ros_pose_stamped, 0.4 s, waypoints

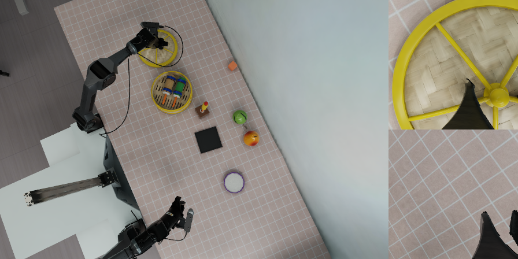R 265 -268 127, 41 5 -91, -56 -77 -30, 24. L 474 544 50, 18 29 -94, 86 -52 0, 46. Camera 407 -88 1199, 5 11 -99, 91 -42 0
right_pose: {position: {x: 0.2652, y: -0.2679, z: 0.1273}, orientation: {x: -0.922, y: 0.325, z: -0.188, w: 0.096}}
right_gripper: {position: 0.0235}
left_pose: {position: {x: 0.4739, y: 0.5437, z: 0.0502}, orientation: {x: -0.858, y: -0.483, z: -0.150, w: 0.085}}
left_gripper: {position: 0.0456}

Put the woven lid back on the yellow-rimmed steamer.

right_pose: {position: {x: 0.2655, y: -0.2678, z: 0.1272}, orientation: {x: -0.922, y: 0.324, z: -0.188, w: 0.096}}
right_gripper: {position: 0.0239}
left_pose: {position: {x: 0.4745, y: 0.5440, z: 0.0499}, orientation: {x: -0.858, y: -0.483, z: -0.151, w: 0.085}}
left_gripper: {position: 0.0020}
